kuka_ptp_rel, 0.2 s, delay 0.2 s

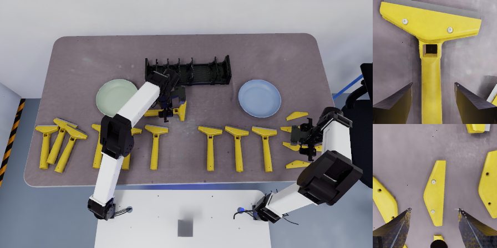R joints -35 102 72 -58 0 -114, 267 -483 57, 0 0 -100, 98 -18 0, 53. L joints -27 138 122 -72 2 58, 422 83 38, 0 -5 -100, -100 -9 1, 47. Camera 11 -6 964, 35 0 -94, 1 -100 0

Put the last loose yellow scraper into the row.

R: GRIP(52.7)
L: PTP_REL {A1 -0.04, A2 0.45, A3 0.15, A4 0.15, A5 -0.09, A6 -0.03}
L: GRIP(2.5)
